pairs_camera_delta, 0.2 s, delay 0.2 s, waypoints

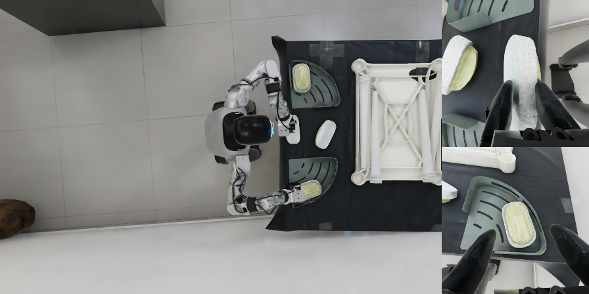R 353 210 1857, 76 -5 65, 13 99 -8, 77. L 321 -84 1926, 38 50 78, -92 8 39, 25. Camera 1987, -4 2 -100

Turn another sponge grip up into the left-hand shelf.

R: position x=+1 y=-1 z=+0 rotation rx=+0.3 ry=+0.0 rz=+0.1 grip=+1 | L: position x=+6 y=-1 z=-6 rotation rx=+0.0 ry=-0.3 rz=+0.1 grip=-25
